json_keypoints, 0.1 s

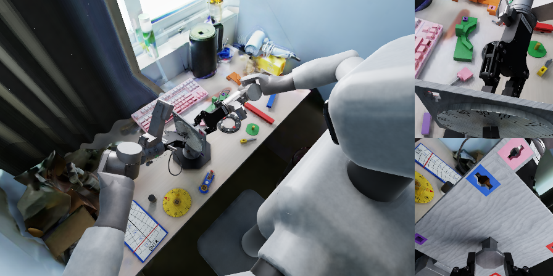R 432 -21 136, 14 97 -20, 71 5 70, 31. L 435 33 158, 12 -81 -57, -97 -22 11, 0. Camera 91 256 798, 37 -36 -85, -69 -72 0
{"right": {"points": [416.2, -137.8, 160.2, 414.1, -22.7, 117.8, 450.7, -20.2, 153.9]}, "left": {"points": [420.3, 130.4, 226.9, 425.4, 30.8, 159.5, 444.7, 35.2, 157.3]}}

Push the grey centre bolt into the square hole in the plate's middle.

{"right": {"points": [416.0, -135.2, 160.2, 425.2, -19.3, 128.8, 439.4, -18.4, 142.8]}, "left": {"points": [420.5, 130.5, 226.7, 425.4, 30.8, 159.4, 444.7, 35.3, 157.2]}}
